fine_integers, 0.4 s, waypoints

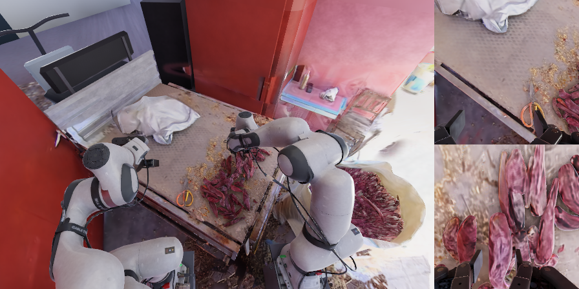R 588 -116 104, 0 0 -100, -7 -100 0, 46. L 354 360 401, 49 0 -87, 0 -100 0, 89. Camera -114 67 1093, 63 -4 -78, -7 -100 -1
58841,-11626,10443,-31396,1027,23,4606,35421,35968,40147,-30388,-22,-7905,8920

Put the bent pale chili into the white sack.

58903,-11657,5225,-31454,1144,34,4566,35421,35968,40148,-30388,-22,-7906,8920
